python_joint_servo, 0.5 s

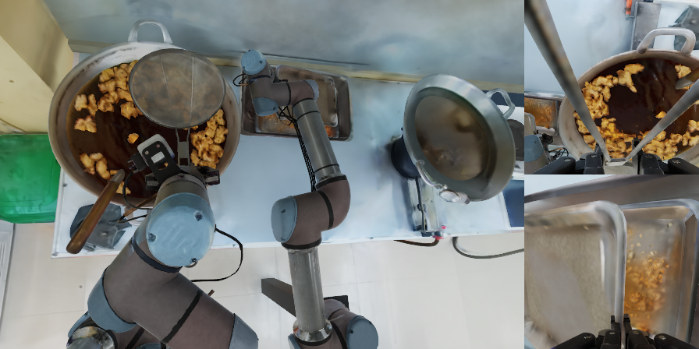R joints 101 -20 27 -102 -121 10, 895 -136 163, 19 -50 -84, 5 86 -50, 5. L joints 51 -111 98 -98 -72 -40, 459 212 564, 48 2 -88, -8 100 -2, 29. Camera 303 194 1183, 22 -23 -95, -5 -97 23
right.servo_j([1.760, -0.355, 0.468, -1.783, -2.120, 0.178])
right.gripper.move(0.005)
left.servo_j([0.886, -1.936, 1.705, -1.711, -1.250, -0.694])
left.gripper.move(0.029)

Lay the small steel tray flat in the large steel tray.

right.servo_j([1.742, -0.362, 0.565, -1.896, -2.067, 0.163])
right.gripper.move(0.000)
left.gripper.move(0.000)
